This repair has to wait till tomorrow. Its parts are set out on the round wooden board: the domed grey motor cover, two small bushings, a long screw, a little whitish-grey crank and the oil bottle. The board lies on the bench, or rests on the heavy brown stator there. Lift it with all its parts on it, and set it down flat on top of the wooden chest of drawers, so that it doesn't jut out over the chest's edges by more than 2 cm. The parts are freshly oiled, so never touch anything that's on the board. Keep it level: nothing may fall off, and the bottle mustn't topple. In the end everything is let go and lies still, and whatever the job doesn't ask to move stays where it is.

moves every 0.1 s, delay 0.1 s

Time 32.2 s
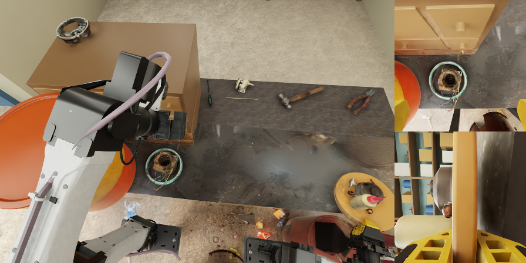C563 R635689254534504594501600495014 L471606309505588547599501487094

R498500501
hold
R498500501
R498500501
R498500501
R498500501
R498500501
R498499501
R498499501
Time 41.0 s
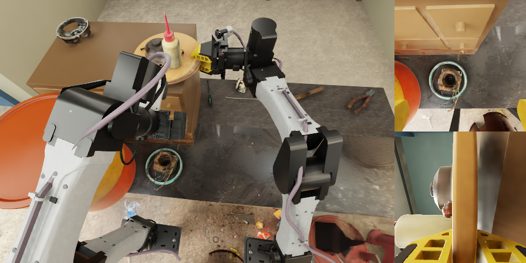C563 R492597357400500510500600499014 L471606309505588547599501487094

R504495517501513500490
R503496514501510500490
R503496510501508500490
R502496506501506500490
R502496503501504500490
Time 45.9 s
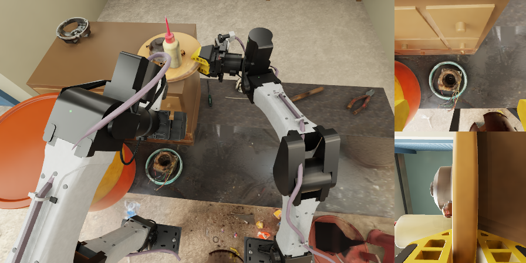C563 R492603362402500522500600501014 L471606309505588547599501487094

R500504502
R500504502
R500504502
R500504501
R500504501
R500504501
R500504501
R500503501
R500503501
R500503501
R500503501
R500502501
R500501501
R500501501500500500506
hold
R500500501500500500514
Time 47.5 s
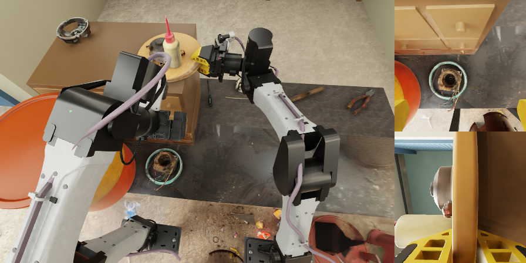C563 R492603362402500522500600500014 L471606309505588547599501487094

hold
R500498501498500500496
R500493499497500501491
R500495499497500500514
R501496499496500500519
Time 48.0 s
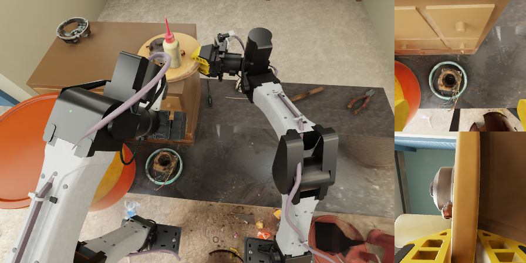C563 R492603362402500522500600504021 L471606309505588547599501487094

R502494499497500501527
R503491498498500501519
R508491498498500501509
R511491498
R511491497
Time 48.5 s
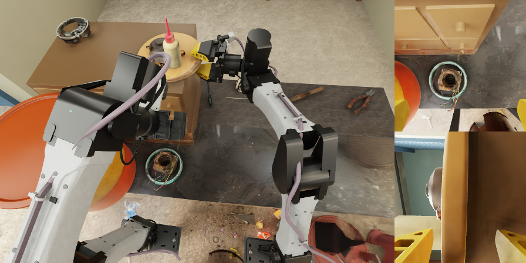C563 R492604362402500522501600502053 L471606309505588547599501487094

R513491497
R515492496
R516492495
R513492495497499501500
R511493494497499501493
R510494493497499501493
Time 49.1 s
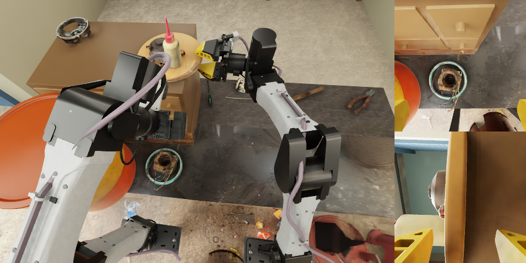C563 R495604363403500523501600502052 L471606309505588547599501487094

R509494493497499501500
R509493493497499501500
R508491493
R507490494
R507490494
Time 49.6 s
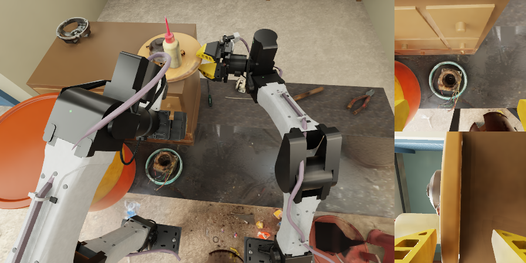C563 R496605363403500522501600502047 L471606309505588547599501487094

R507490494
R506491494
R503490494
R501488494
R500486495
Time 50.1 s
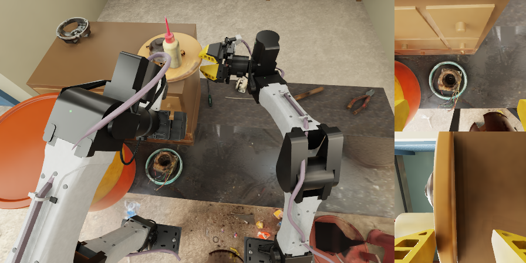C563 R497606363402501522500600498047 L471606309505588547599501487094

R500489496
R500494498
hold
R500502501
hold
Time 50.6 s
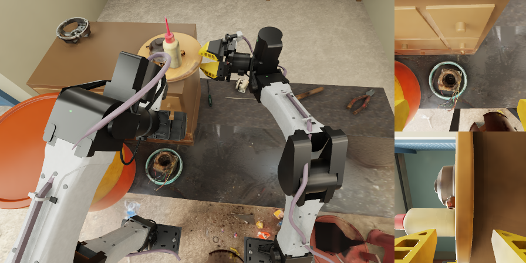C563 R497603361402500521500600500047 L471606309505588547599501487094

hold
R500502501
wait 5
R500501501500500500484
R500501501500500500484
R500501501500500500484
R500501501500500500491
R500501501500500500491
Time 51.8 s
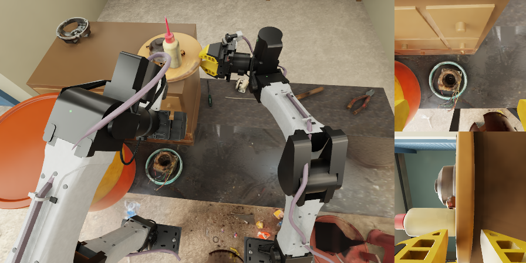C563 R497603361402500521500600500025 L471606309505588547599501487094

R500501501500500500495
R500501501500500500494
hold
R500501501500500500495
hold
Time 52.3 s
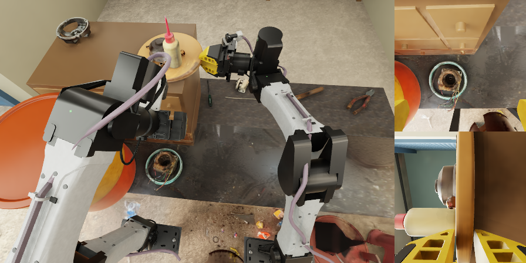C563 R497603361402500521500600500015 L471606309505588547599501487094

R500500501500500500495
hold
R498499501
R496499501500500500505
R492499502
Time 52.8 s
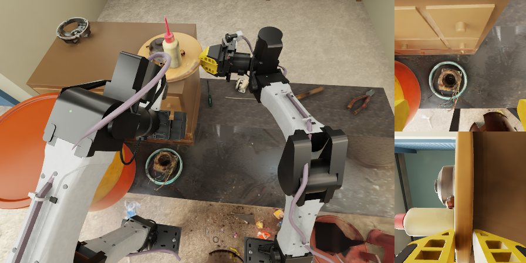C563 R497603361402500521500600500014 L471606309505588547599501487094

R489499503
R486499503
R484498504
R484498504
R482498504
R482498503
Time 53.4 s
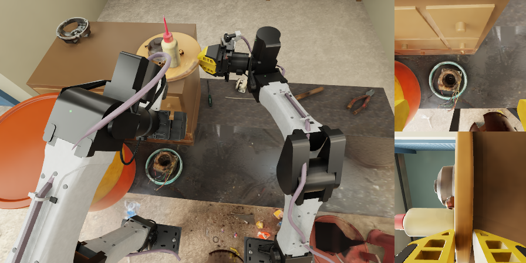C563 R496603362402500522500600500014 L471606309505588547599501487094

R482498503
R481498503
R481498503
R484498502
R486498501
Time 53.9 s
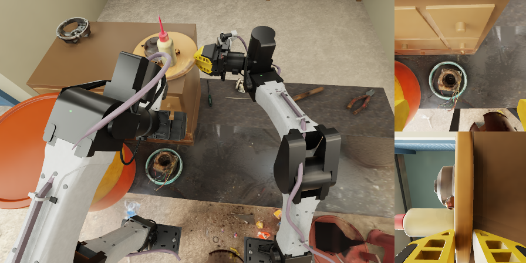C563 R493603363402500522500600500014 L471606309505588547599501487094

R488498501
R488498501
R489498501
R489498501
R490498500
R494498500
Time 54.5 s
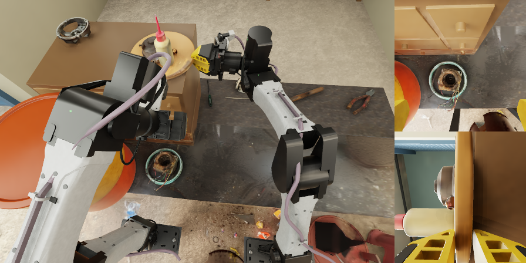C563 R491603363402500522500600500014 L471606309505588547599501487094

R498498499
R500499499
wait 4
R501499499500500500507
hold
R502499500500501500514
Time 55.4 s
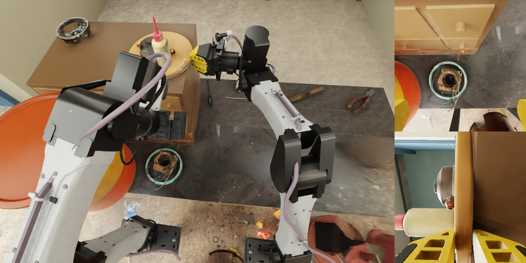C563 R490603363402500522500600500014 L471606309505588547599501487094

R502499500
R503499499
R503500499500500500492
R503500499500500500510
R503500499499500500514
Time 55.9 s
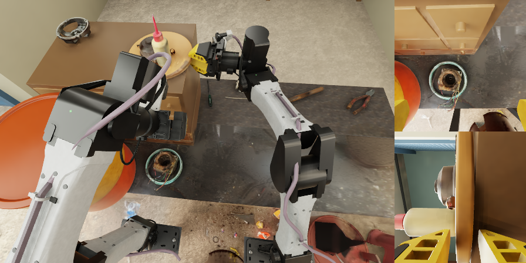C563 R490603363402500522500600500028 L471606309505588547599501487094

R505499499499501500526
R508499499499501500518
R518498497500503500527
R527498495500503500519
R534496493499504500527
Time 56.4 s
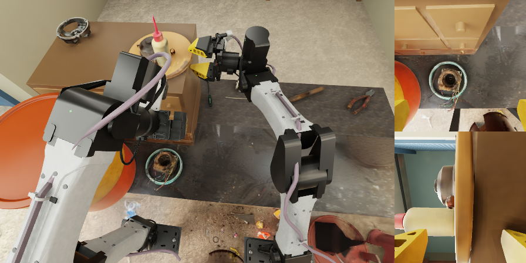C563 R491603363403500522500600500067 L471606309505588547599501487094

R535493493500504500519
R529491492500503500509
R522493491
R515496492
R514496492499501500500
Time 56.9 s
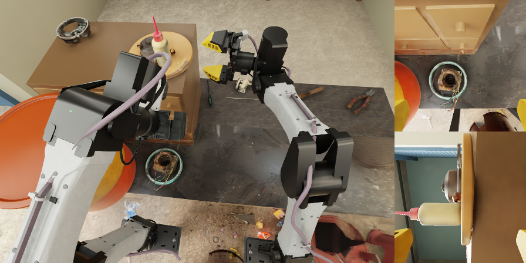C563 R501601362404500527500600500090 L471606309505588547599501487094

R514495493
R515494493
R516493493
R515493493500501500500
R514495493
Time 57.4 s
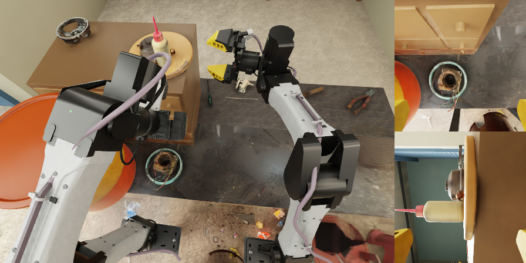C563 R504600362404499528500600500090 L471606309505588547599501487094

R511496493
R509498494
R507498494
R507499495
R507499495
R507499495
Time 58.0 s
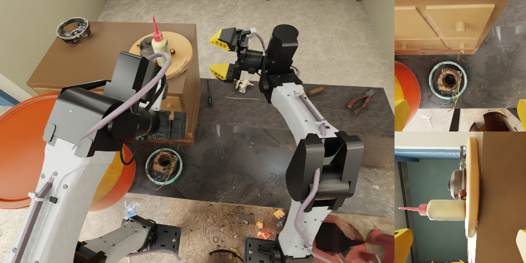C563 R505599361404499529499600501090 L471606309505588547599501487094

R506498496
R504499497
R501500498
hold
hold
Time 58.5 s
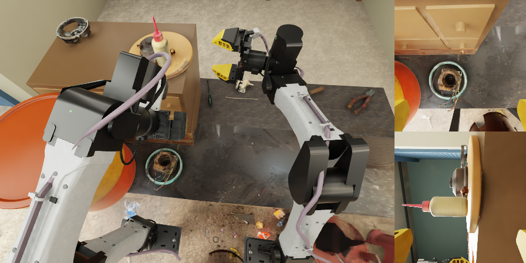C563 R507598360404499529499600501090 L471606309505588547599501487094

hold
hold
hold
hold
hold
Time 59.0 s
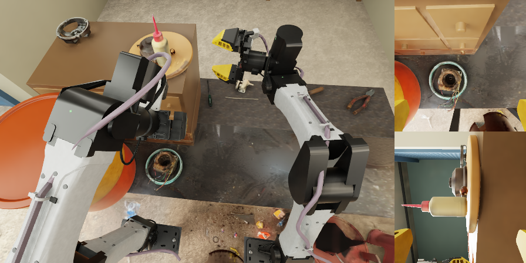C563 R507599360404499529499600500090 L471606309505588547599501487094

hold
hold
hold
hold
hold
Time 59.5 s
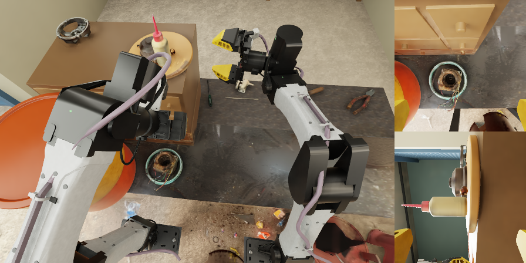C563 R507599360404499529499600500090 L471606309505588547599501487094

hold
hold
hold
hold
hold
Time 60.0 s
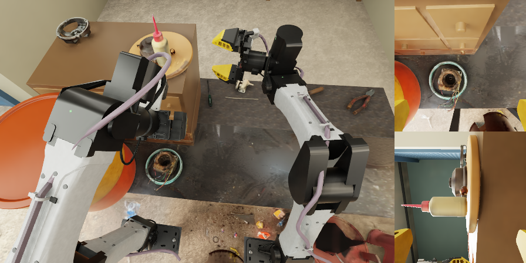C563 R507599360404499529499600500090 L471606309505588547599501487094

done
